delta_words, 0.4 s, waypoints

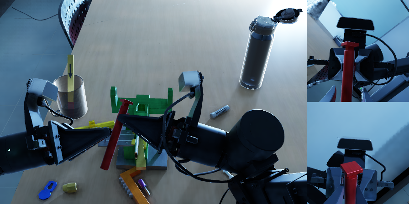R -39 342 350, -95 -23 21, -3 74 68, 12. L -77 352 333, 97 -14 19, 3 -74 -67, 27. Camera 600, 0 65 76, 100 0 0

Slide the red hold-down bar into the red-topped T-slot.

R right 0 tipaway 0 close 12 L right 13 down 1 away 5 tipaway 0 close 2
